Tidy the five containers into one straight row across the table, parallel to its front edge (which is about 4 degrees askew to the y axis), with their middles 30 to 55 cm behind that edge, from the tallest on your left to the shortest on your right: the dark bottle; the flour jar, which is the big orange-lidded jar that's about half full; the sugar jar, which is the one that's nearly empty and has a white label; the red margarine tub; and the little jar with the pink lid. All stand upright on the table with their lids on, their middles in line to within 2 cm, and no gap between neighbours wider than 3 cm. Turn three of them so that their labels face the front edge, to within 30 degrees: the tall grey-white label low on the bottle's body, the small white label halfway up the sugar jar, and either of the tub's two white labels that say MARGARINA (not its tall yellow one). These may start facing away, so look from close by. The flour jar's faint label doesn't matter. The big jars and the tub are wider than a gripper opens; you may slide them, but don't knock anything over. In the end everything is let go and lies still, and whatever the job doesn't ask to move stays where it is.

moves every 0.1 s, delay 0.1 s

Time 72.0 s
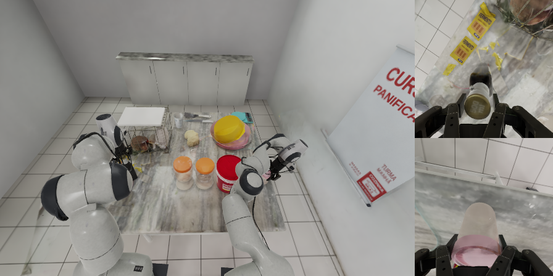C546 R615768416458590490523500403071e555685347 L380731415500600500578500562044e424621311

R496502503500503499480 L496505505500502500476
R496502503500503499480 L496505505500502500476
R496502502 L496505506500502500476
R497502502 L496505505
R498502501 L496505505
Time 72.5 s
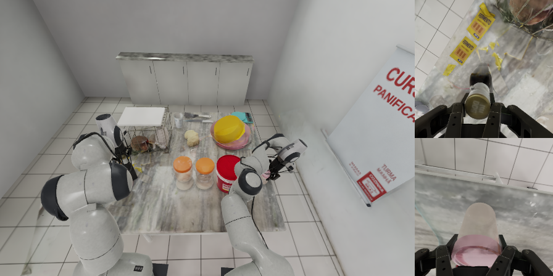C546 R614768417459591491520500402071e553685347 L380731415500600500579500561039e424621311

R499502501 L497505505
R499502500 L497505505
R498494499 L498497503
R498487497 L499490502
R497470497 L499473501
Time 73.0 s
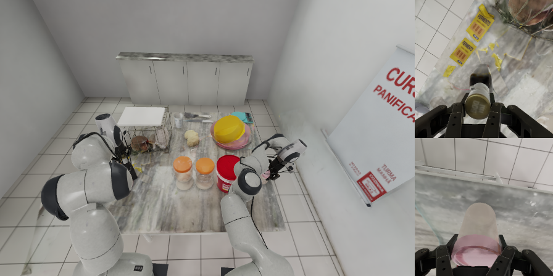C546 R614768416459591491520500402071e553684347 L380731415500600500580499561039e424622311

R498454497 L499457501
R499456497 L499457502
R499464494 L498460502
R500477491497499501490 L498467500
R500488488496498501490 L498473497
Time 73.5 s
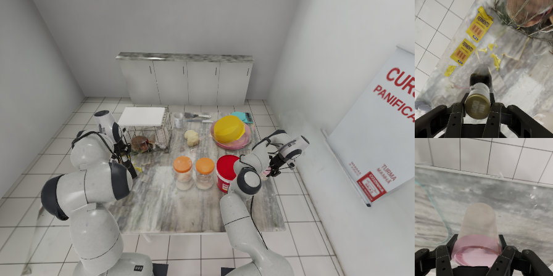C546 R613759419459591495519503402071e551681346 L380727416501600500580499560039e423621311

R501492487495498501490 L499475496
R501493488495498500490 L499477496
R502492491497498500490 L499481496
R502492495 L499489496
R502493499 L499497497
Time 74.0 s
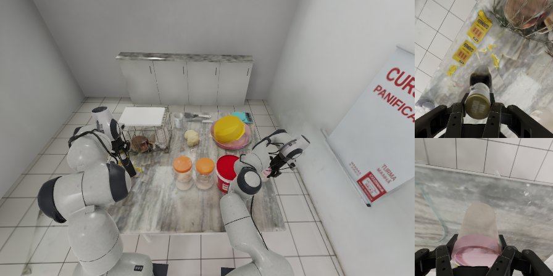C546 R613758416458591492519500402071e552680346 L380720416501600500580499560039e423620309

R501496500 L500503499
L500507499
L501507500
R501502501 L501506500
R501502500 L501505502
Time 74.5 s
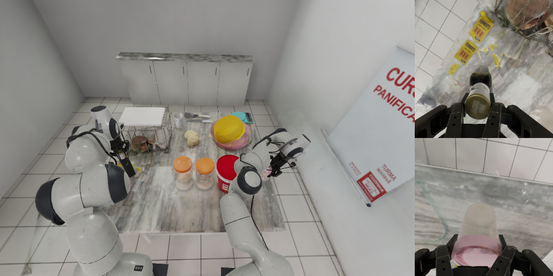C546 R613756416459591492519500402071e552679346 L379719415501600500579500561039e423620308

R501502500 L500503503
R502502500 L500502504
R502502500 L499501504
R501502500 L499500503
R501502500 L498500502
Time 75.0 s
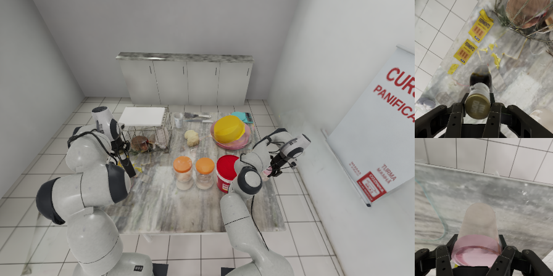C546 R613756416459591492520500402071e552679346 L380720415500600500580500561039e424620308

R500502500
hold
hold
hold
hold
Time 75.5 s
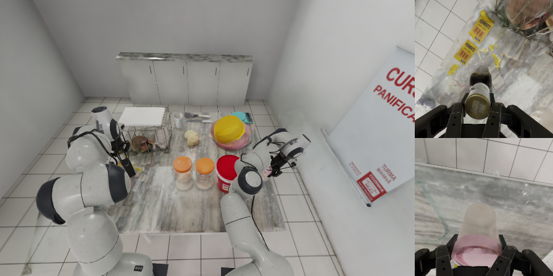C546 R613757416458590491520500402071e552679346 L379721415500600500579500561039e424620308

hold
R496501500 L505500500500505500490
R493501499 L510501499500511500490
R489500499499501500490 L519500498500520500490
R486500499 L525500496500526500490
R483500499 L532498493500532499490
R482500498500503499490 L537495490500536499490
R479500497500504499490 L540492487501539498490
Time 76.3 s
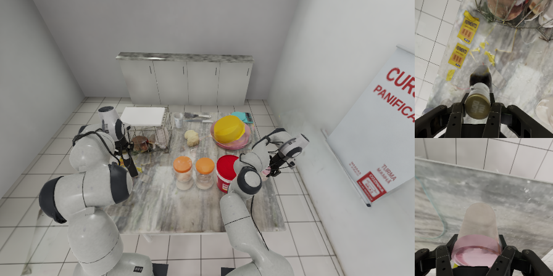C546 R610757416458590490522500402071e551679346 L386721417499600499592502539039e425620308

R478500496500505499490 L540490484501540498490
R477500496500505499490 L540489483501541498490
R477499496501506498490 L539490482501541498490
R477498497501506498490 L539491482501541498490
R477498498501506498490 L539492483501541499490
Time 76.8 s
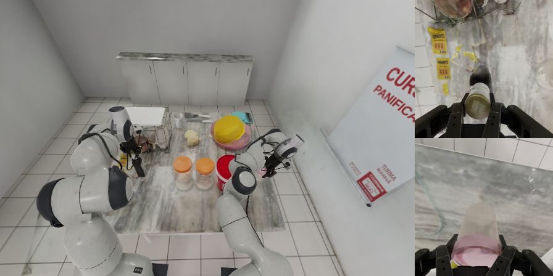C546 R603758415457590489522499402071e545679345 L399720416499600499600501491039e427618304

R477500499502506498490 L538494483501541499490
R477502499502507498490 L538495483501541499490
R476503499502507498490 L538496484501541498490
R476503500502507499490 L537496484501540498490
R477504501503507499490 L536497484501540499490
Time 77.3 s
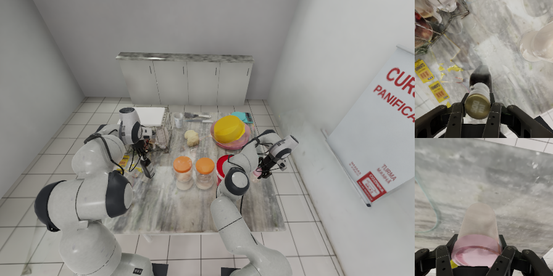C546 R596759413458590488521497402071e537679344 L413719414499600499583500444039e429616300

R479505502503507499490 L536497485501540499490
R481506502504507499490 L536498485501541499490
R482507503504507500490 L537499485501541499490
R482508504504507500490 L536502485501541499490
R482509504504507500490 L536505485501541499490
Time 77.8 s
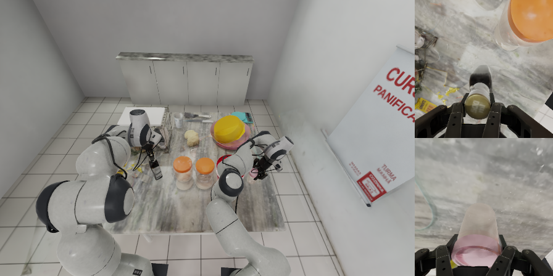C546 R590761412459590488520496402071e531679342 L426720413499600499546499411039e431615298

R484509504504507500490 L536510486500540499490
R486508504504507500490 L535514486500538499490
R489508505503507500490 L532517487500533499490
R491507505503507500490 L528519489501529499490
R492507505503506500490 L522517491500522499490
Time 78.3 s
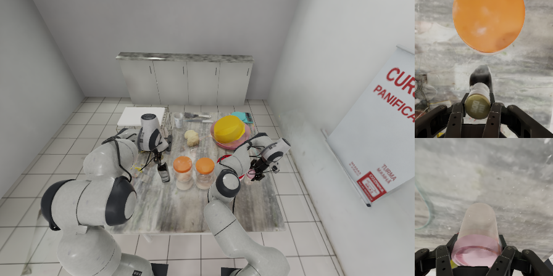C546 R586764412458590489519497402071e528679341 L439725411500600499502499400039e433615298

R492508505504506500490 L516515493500516500490
R493506505504506500490 L510509495500510500490
R494505505503506499490 L505505496500507499490
R495503505503506499490 L502501496500505499490
R495503505503506499490 L501500496500503499490
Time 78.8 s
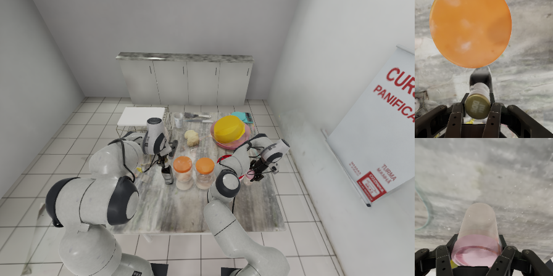C546 R585765412458590489518497402071e528679341 L444730411499600499488499401039e434616299

R495503505503506499490 L501499496
R495503505503506499490 L501499496
R495502503503504499490 L501499496
R497502501502503500490 L501499496
L500499496
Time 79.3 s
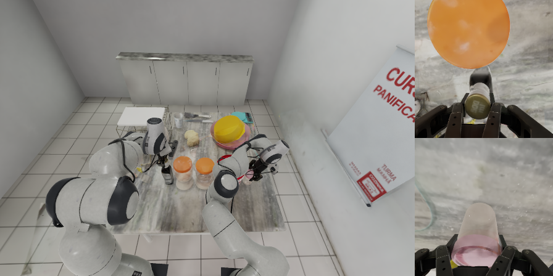C546 R584766413458590493514499401071e526679340 L444730411499600499485499401039e434616299

L500499496
R502499500 L500498497
R502499501 L500497497
R501499501 L501497498
R501499501 L502497498
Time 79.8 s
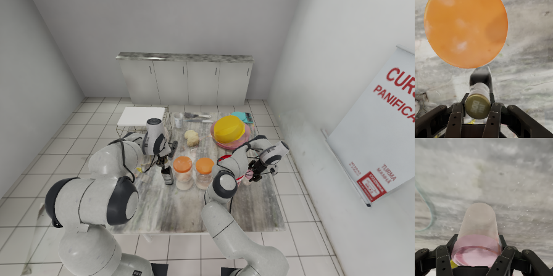C546 R584766413458590495512500401071e525679340 L444730410499600499485499401039e434615299

L502498499
hold
hold
hold
hold
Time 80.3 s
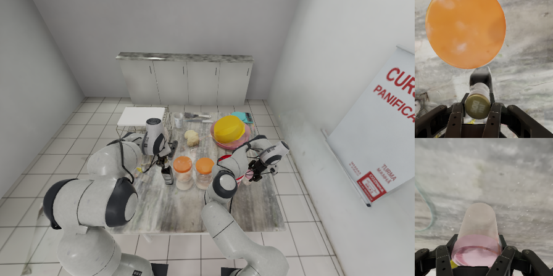C546 R584766413458591495512500401071e525679340 L444729410500600500485500401039e434615298

hold
hold
hold
hold
hold
hold
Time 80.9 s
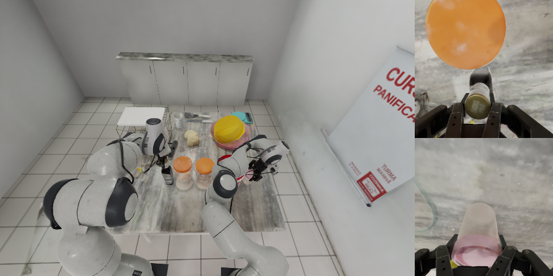C546 R584766413458591495513500401071e525679340 L444729410500600500485500401039e434615298

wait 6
R500503499 L502504504
R500505499 L504506507
R500507499 L503509507
R500509499 L503510507
R501509499 L503510507
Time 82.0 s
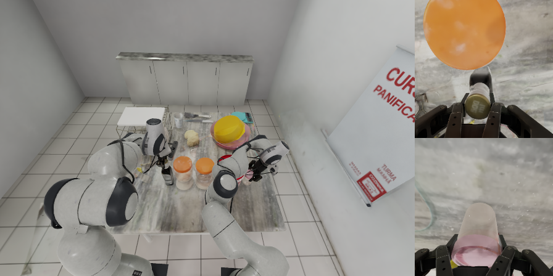C546 R584767413457590494513500401071e525680340 L444730409500600499485499401039e434615299

R501509500 L503509508
R501507501 L503509507
R501505503 L503509507
R501504503501499499517 L503509507501500500527
R501504503501499499517 L503509506501500500527
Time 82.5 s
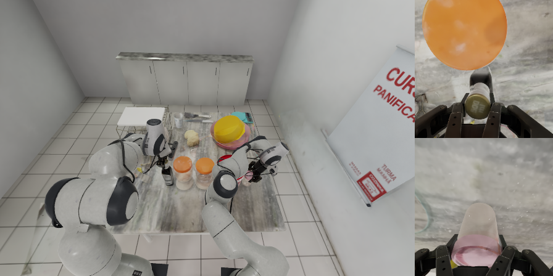C546 R583768412457590493513499401071e525680340 L444731410500600499485499401039e434615299

R501504503501499499517 L503509506501500500527
R502504502501500499512 L502510504500500500518
R502503502 L501510501499500500505
R502503502 L500508500
R502501502 L500505500
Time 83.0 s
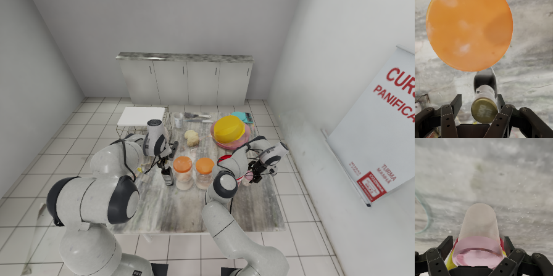C546 R583769412457590493513499401087e525681340 L445732411500600501485501401066e434616300

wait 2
L500498499
L500498498
L500498498
R499486500 L500492498
R499473500 L500486498
R499453500 L500477498
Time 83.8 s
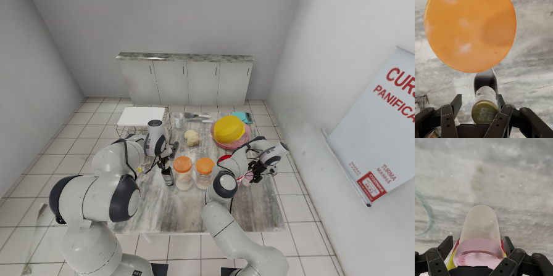C546 R584769413458591494513500401087e525680340 L445733412500600500485500401066e434616301

R497436498 L499469496
R494423495e501457490 L499462494
R493416493e502451488 L498458493
R492415491497501502500 L498457491
R493416490497501502500 L498458490499498500500
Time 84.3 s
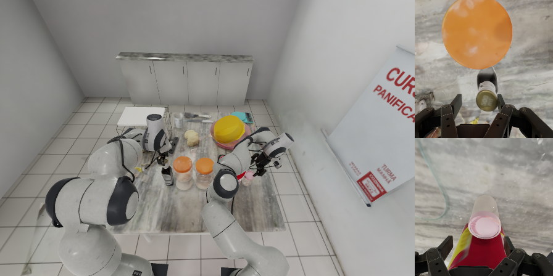C546 R586748415459591496515502401087e526673339 L445724413500600500485500401066e434615299

R501425485497500501500 L498463483499494498500
R508434481496500499500 L497468477498489496500
R518447474496498498500 L496474466498482493508
R526456470496497497500 L493478457498476491508
R533463466496495497500 L491482449500472489512
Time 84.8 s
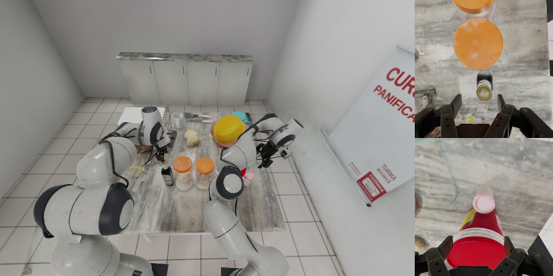C546 R589723412461592496517503401087e529662336 L447711409506600500495500400070e433613291

R537465464497494497500 L489484442500470488505
R539466463497493497500 L489485438502469488509
R539465462497493497500 L490485438503468488505
R535466465498493497500 L491487442505470490508
R531468467498494497500 L492490446505472491500
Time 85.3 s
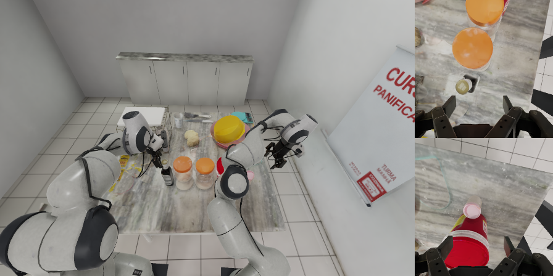C546 R603713403467594494525502403087e534658336 L446704394521598505529498404083e430611273

R523473472498495498500 L493493456505478493505
R516478476497496499500e511481493 L493497464504482495500
R509485481497498500500e508484493 L494500475503488497500
R504489485497499501500 L494503484502492499500
R502493489497499501500 L495504490501494500500
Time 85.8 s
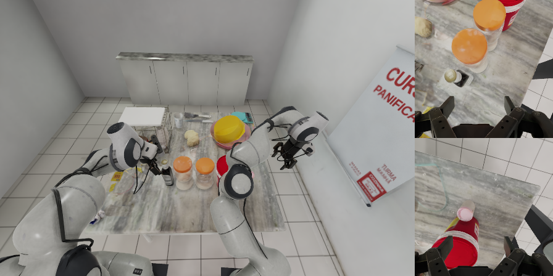C546 R610706398471595493530502404087e537655335 L446701383527595514548499412087e428612255

R502495489497499501500 L495504493500495500500
R502496489497499501500 L496503493500496500500
R502496489497500501500 L495503494500496501500
R502495491 L496503494501497501500
R501495495 L497501494
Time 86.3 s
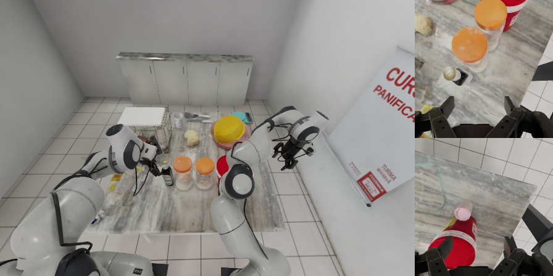C546 R611705396471595491530500405087e537654335 L445702382527595515551499414087e428612253

R500496498 L498500495
L499498496
L499498499
hold
R500503500
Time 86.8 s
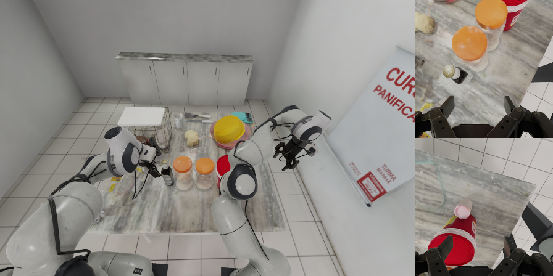C546 R611704395470595491530501405087e538651334 L445701380527595517552500415087e428613250

R500502500 L499502502
L499502502
L499502502
L499502502
L499502502
L499502502
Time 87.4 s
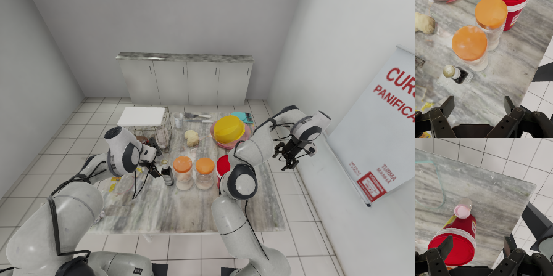C546 R611704395470595491530500405087e538651334 L445701380527595517552500415087e428613250

L500502502
L500501502
L500501502
L500501502
L500500502
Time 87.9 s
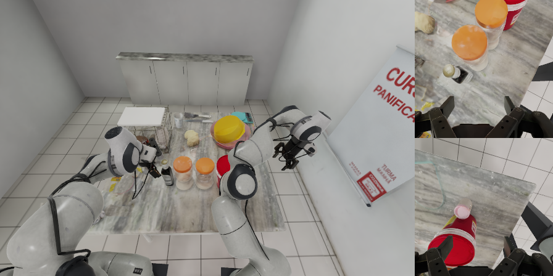C546 R611704395470595490530500405087e538652334 L444702380526595516552500415087e428613250

L500499502
L500499502
L500498502
L500498501
L500498501
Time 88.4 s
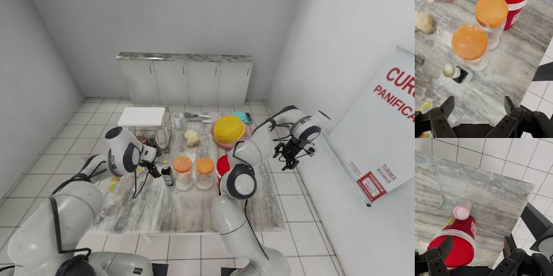C546 R611704395471595490530499405087e538652334 L444702380526595516552500415087e429613251

hold
hold
hold
hold
hold
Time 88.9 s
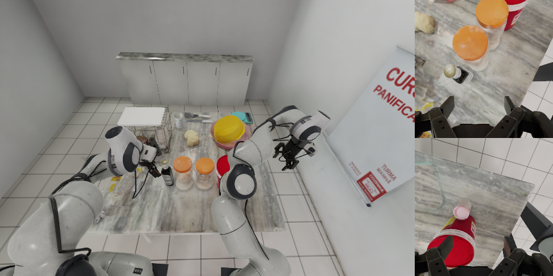C546 R611704395470595490530499405087e538652334 L444702381526595516552500415087e429613251

hold
hold
hold
hold
hold
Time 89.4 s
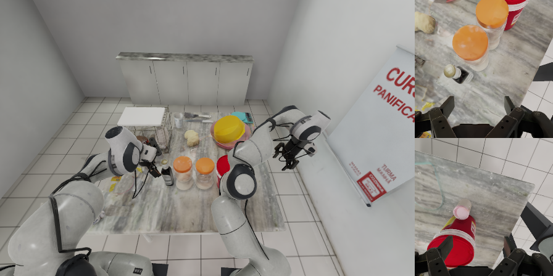C546 R611704395470595490530499405087e538652334 L444702381526595516552500415087e429613251

hold
hold
hold
hold
hold
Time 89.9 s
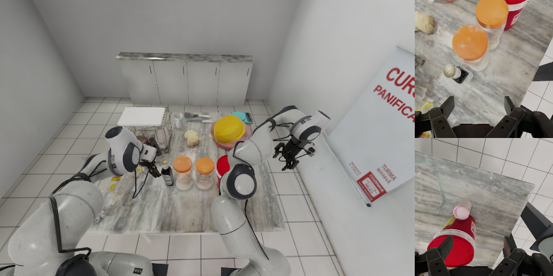C546 R611704395470595490530499405087e538652334 L444702381526595516552500415087e429613251

done
